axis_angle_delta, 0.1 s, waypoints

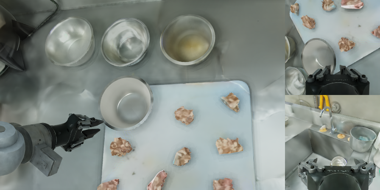R 309 -591 240, 72 38 -57, 48 -88 2, 102. L 335 404 101, 38 -25 -89, -75 48 -45, 25. Camera 153 11 873, 31 33 -89, 10 -95 -31

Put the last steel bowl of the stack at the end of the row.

left position: 1.1 -0.9 -2.0; rotation: -0.33 -0.89 -0.33 0.4; gripper: 2.6
